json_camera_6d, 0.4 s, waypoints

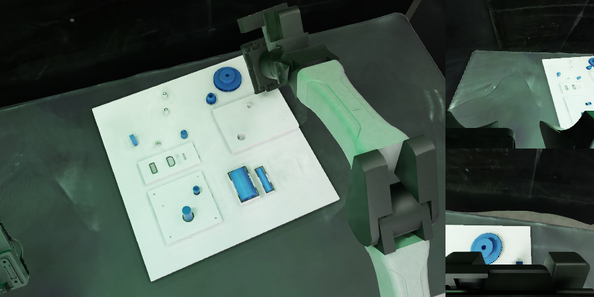R 86 -143 882, -26 -23 94, 91 -37 16, 34. L -304 144 534, -24 -38 90, 95 -29 13, 73. Camera 767, 0 -42 -91
{"right": {"position": [0.086, -0.143, 0.882], "rotation": [-0.313, -0.900, -0.305, 0.913, -0.373, 0.164], "gripper": 0.034}, "left": {"position": [-0.304, 0.144, 0.534], "rotation": [-0.215, -0.879, -0.426, 0.947, -0.294, 0.129], "gripper": 0.073}}

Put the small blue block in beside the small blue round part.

{"right": {"position": [0.084, -0.148, 0.882], "rotation": [-0.305, -0.897, -0.320, 0.913, -0.371, 0.168], "gripper": 0.034}, "left": {"position": [-0.304, 0.144, 0.534], "rotation": [-0.215, -0.879, -0.426, 0.947, -0.294, 0.129], "gripper": 0.073}}
